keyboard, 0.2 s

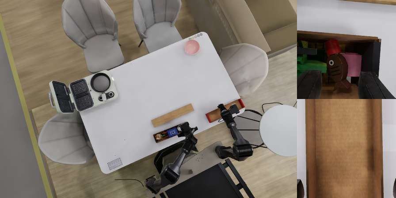R 594 1440 110, 36 92 17, 42 0 -91, 82. L 273 1413 -24, 1 94 35, 92 -14 36, 29. Camera 1497, -1 99 15, 100 1 0

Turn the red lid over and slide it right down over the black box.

L> r7 s4 z15
